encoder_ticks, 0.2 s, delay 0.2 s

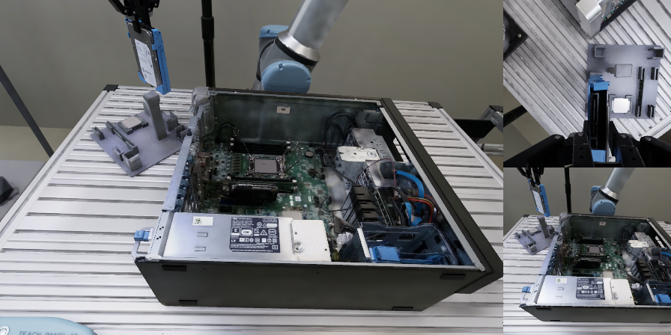R joints 1 -111 117 -96 -93 43, 124 -334 268, -4 -1 -100, 74 -67 -2, 24. Camera 770 -110 476, -70 6 -71, 2 100 6
2056,790,3377,953,991,2535,24

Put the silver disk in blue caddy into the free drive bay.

2163,752,3237,1129,996,2537,0
